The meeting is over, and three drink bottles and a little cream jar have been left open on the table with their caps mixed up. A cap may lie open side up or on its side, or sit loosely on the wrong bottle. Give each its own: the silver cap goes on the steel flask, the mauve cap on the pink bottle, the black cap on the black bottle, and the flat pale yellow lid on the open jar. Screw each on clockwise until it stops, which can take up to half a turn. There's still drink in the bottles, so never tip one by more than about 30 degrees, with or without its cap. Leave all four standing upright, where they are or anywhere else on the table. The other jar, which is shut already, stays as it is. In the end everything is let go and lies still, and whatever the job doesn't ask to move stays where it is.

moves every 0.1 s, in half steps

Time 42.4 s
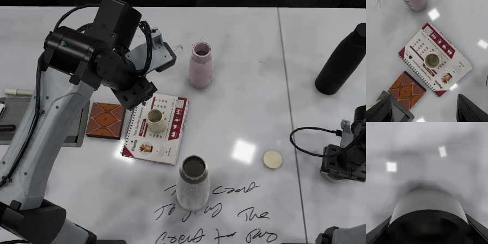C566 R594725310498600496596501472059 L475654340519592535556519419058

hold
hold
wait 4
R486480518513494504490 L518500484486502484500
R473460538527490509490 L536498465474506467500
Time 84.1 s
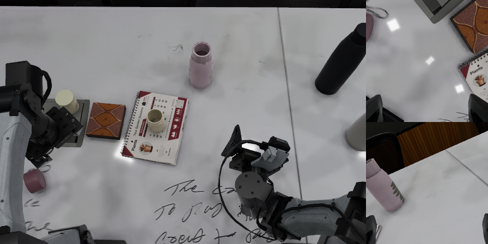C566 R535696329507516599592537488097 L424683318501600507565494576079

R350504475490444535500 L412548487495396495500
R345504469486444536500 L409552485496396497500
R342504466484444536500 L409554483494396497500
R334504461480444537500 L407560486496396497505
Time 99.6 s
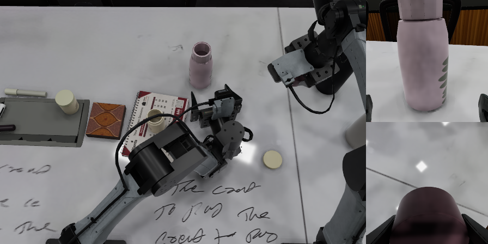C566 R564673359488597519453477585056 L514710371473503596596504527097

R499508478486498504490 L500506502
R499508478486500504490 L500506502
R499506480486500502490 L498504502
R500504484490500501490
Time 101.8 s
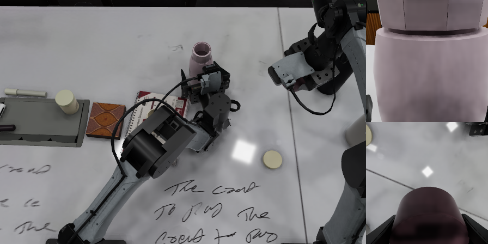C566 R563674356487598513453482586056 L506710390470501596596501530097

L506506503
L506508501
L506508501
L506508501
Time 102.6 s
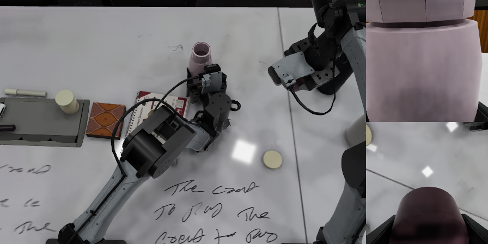C566 R563674356487598513453482586056 L508711391473502596596503527070

L498500498500498498460
L498500498500498498460
hold
hold
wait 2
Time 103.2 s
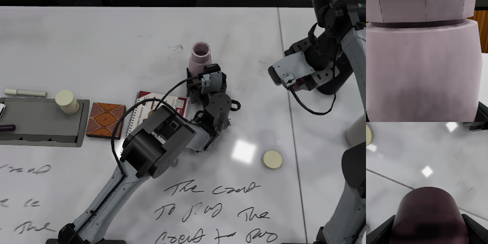C566 R563674356487598513453482586056 L507711391472502596596503528070

R502498500 L511474495502502502490
R504496498 L523448489504506503490
R508494497502502500490 L560426468509516507490
R510492497 L593406452511524509490
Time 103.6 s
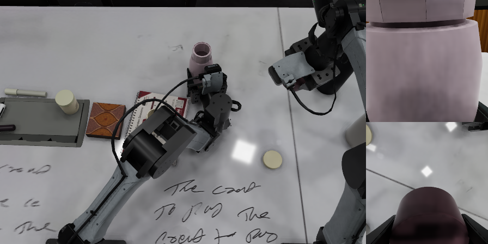C566 R563673356486598514453481586056 L509711390473502596596505526070

R512492498502504500490 L626402426513536510490
R512494500502506500490 L646400409517546510490
R510496501 L641404401521550505490
R508494503502504500490 L625402401524550499490
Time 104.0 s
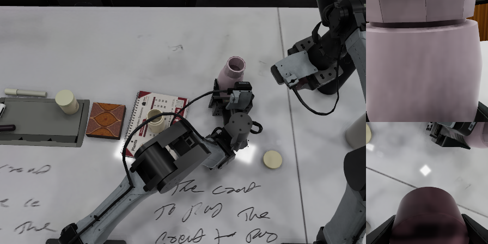C566 R564672356486598515454480586056 L530710376495501600599515505070

R504500501500502500490 L609422407524546499490
R500504500 L604438412523544503490
R496510499496498499490 L590454428521536503490
R494516501 L573472440517530504490
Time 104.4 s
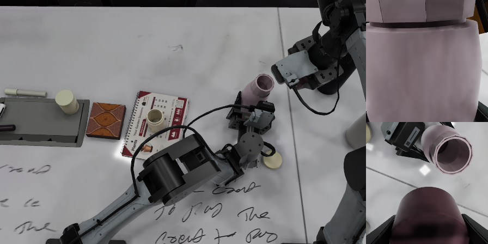C566 R564672356486598516454480586056 L546710363516499599597521485070

R494516501 L544478464514520500490
R496516501 L524474481514512496490
R496516501494498499490 L515474490512508496490
R496516501494498499490 L513474492509506495490
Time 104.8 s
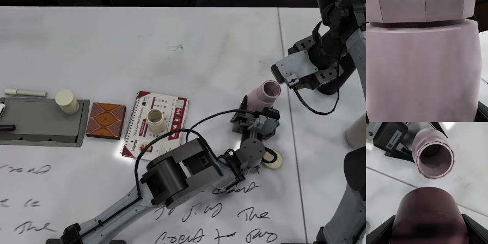C566 R565672356487598516454480586056 L548710361520497598596522481070

R496516501494498499490 L513474492509506495490
R496516501494500499490 L513474492507506495490
R496516501494500499490 L513474492507506495490
R496516501 L511476493507504495490
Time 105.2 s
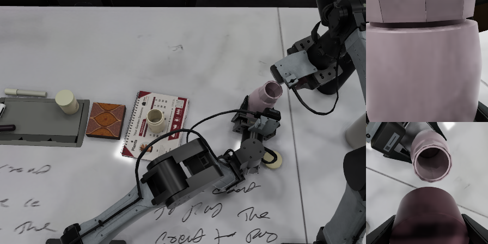C566 R564672356487598515453480586056 L549710361522496598595524480070

R498514500 L507476495505502493490
R500510500 L504478498505500493490
L500478500503500492490
L498480502503498494490
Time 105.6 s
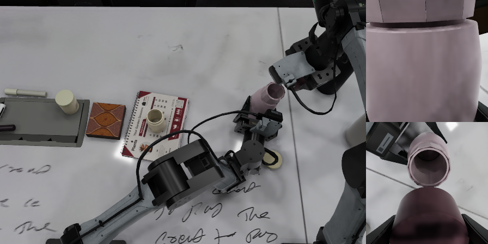C566 R564674356487598513453482586056 L550709360523494597595523479070

L498486502
L498490502
L498492502
L498496502
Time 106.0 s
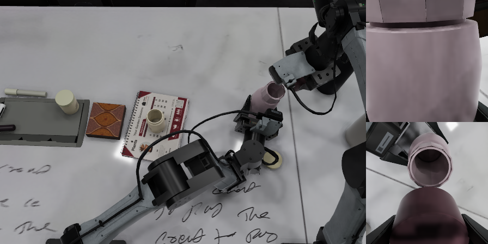C566 R564674356487598513453482587056 L550708360523493597595522479070

L496496502
L496496502
L498496500
L498498500
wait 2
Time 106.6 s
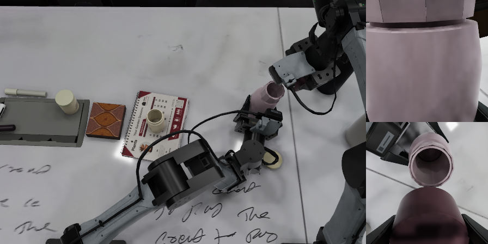C566 R564674356487598513454482587056 L550708360522493597596522480070

hold
R485500506506502501506
R469500512510504501500
R455506508510504501500
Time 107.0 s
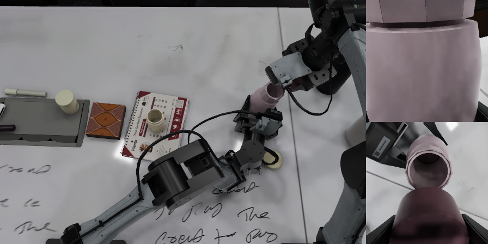C566 R561675356487598513454482587056 L550708360522493597596522480070

R450504500512502500500
R461504493510502501500
R475500491508500501500
R488494500510500503500
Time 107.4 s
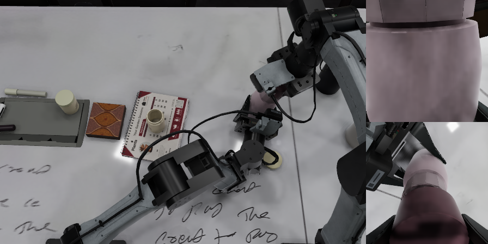C566 R555679354488598513453483587056 L550708360522493597596522480070

R494496503508502503500
R497498504508502501500
R497496504508500501500
R497496504508500501500
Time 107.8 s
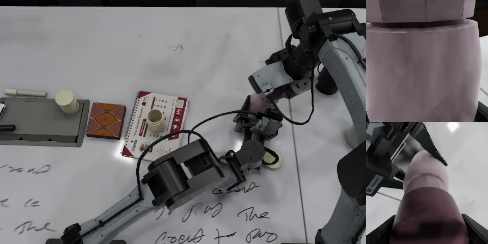C566 R554681354488598513454483587056 L550708360522493597596522480070

R495498507510500503500 L500496500
R494500513513500504500 L500496500
R490500519515498504500 L500494500
R490502519515498506500 L500494500
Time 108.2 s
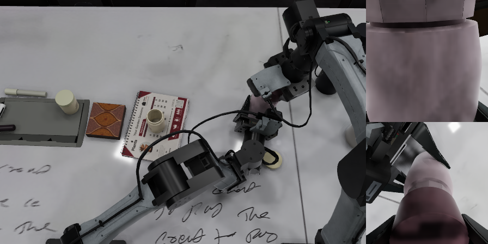C566 R554684354488599512453484587056 L550708360522494597595522480070

R490504519513498506500 L500494500
R490510517511498507500 L500496500
R488510518513498506500 L500494500
R490518513509498507500 L502494500
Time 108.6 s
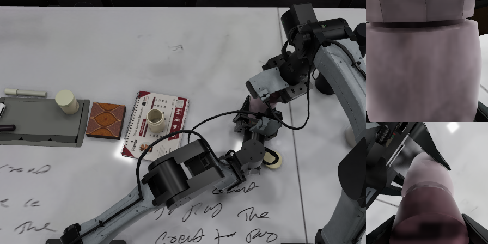C566 R554686355487598513453483587056 L550709360521494598595523481070

R489522511507498505500 L502492500
R493518505502498504500 L502490500
R495520495498500502500 L504488498
R495518495 L506488497503504496490
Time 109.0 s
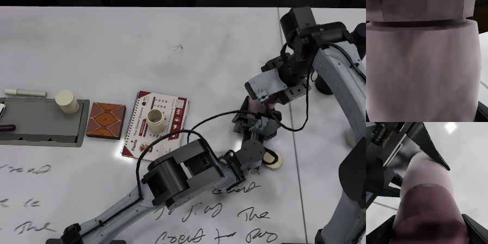C566 R553688355486598514454481587056 L549709360521495598595524481070

R496518497 L506486497503504496490
R496516497 L506484497503504496490
R496516497 L506484497503504496490
R496516497 L506486497503502496490
R496516497 L506486497503502496490
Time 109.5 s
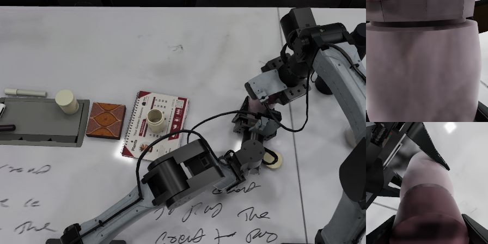C566 R553689355486598515454481587056 L549710360521495598595524481070

R496514497 L506486499503502496490
R498514496 L506486497503502496490
R496514497 L504486499503502496490
R496514497 L504486499
R496514497 L504486499
R496514497 L504486499
R496514497 L504486498
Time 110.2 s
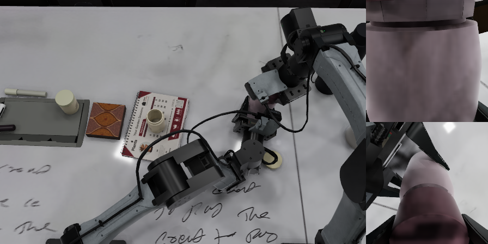C566 R553689355486598515454480587056 L549709360521495598595524481070

R496516497 L504488498
R498516496 L504488498
R496516497 L504490499
R496516497 L504490498
R496518497 L504490499
R496518497 L504492499
R496518497 L504490499
R496518497494498503500 L504492499
R496518497494498503500 L502492500
R496518497494496503500 L502492500
R496518497494496501500 L502492500
R496518497494498503500 L502492500
R496518497494498503500 L502492500
R496518497489534505500 L502492500
R495520495481572510500 L502492500
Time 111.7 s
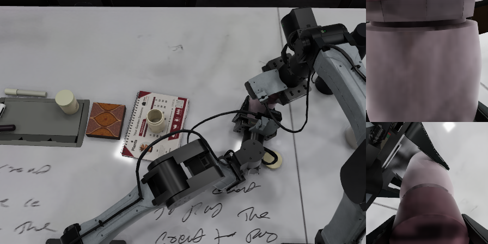C566 R553688355486598515460481590056 L549709360522495597595524480070

R494520497476602515500 L502492500
R492520497474618517500 L500492500
R490520499476606517500 L498492500
R490520499480590515500 L498492500
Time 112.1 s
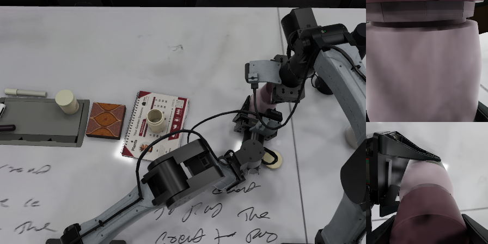C566 R554688354487598514509487599056 L550709360523495597595524479070

R488520500483560512500 L496494501
R488520500489536507500 L496494501
R488520500491518505500 L496494501
R488520500492508503500 L496494501
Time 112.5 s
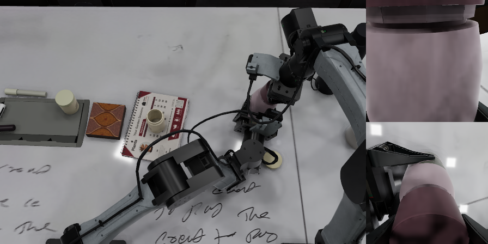C566 R554688353487598513530491595056 L550709360523494597595524479070

R488520500494502503500 L496496501
R488520500494498503500 L496496501
R488520500494496503500 L496496501
R488518500496496502500 L496496501
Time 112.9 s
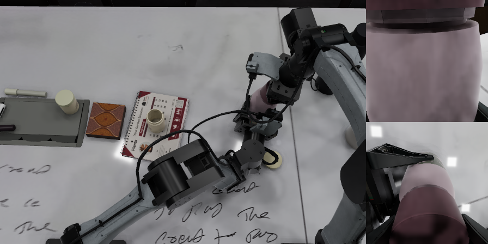C566 R553688353487598513532492594056 L550709360522494597595524480070

R488520500496496502500 L496496501
R488520500496494502500 L498496500
R490520499494494501500 L498496500
R490520497494494501500
R490520499494494501500
R490518499496494501500
R490520499496494501500
R490518501496494501500
R490520499489536507500
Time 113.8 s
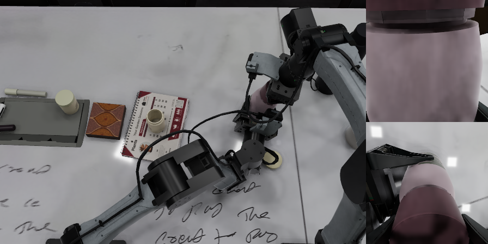C566 R553688353487598513534492594056 L550708360522494597595523480070

R490520499481576512500
R490518499481576512500
R490518501485558510500
R492518499489534505500 L498506500
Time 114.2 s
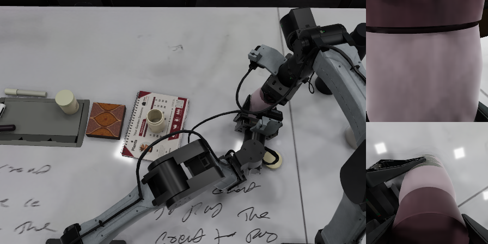C566 R552688352486598513561498579056 L550707360522493597596522480070

R492518499490518503500 L498506500
R492518499492508503500 L498506500
R490518499494504501500 L498506500
R492518499494502501500 L498506500
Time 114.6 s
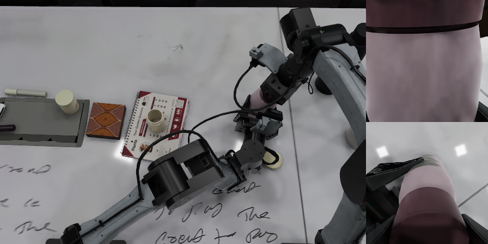C566 R552688352486598513566500575056 L550707360522493597596522480070

R492518499494500501500 L498506500
R492518499494498501500 L498506500
R492518499494498501500 L498504500
R492518499494498501500 L498504500
R492518499494498501500 L498506500
R492518499494498501500 L498504500
R492518499494498501500 L498504500
R492518499494498501500 L498504500
R492514497489530505508 L498504500
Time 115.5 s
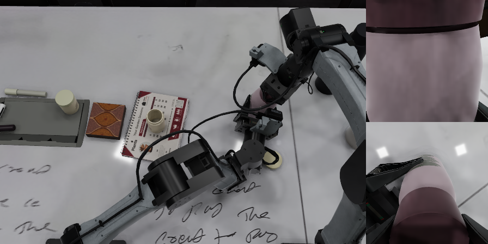C566 R552688352486598513568500574056 L550707360522493597596522480070

R492510497483564508500 L498504500
R492510497476600515500 L498504500
R492510499472626520500 L498504500
R492510501471642524500 L498504500
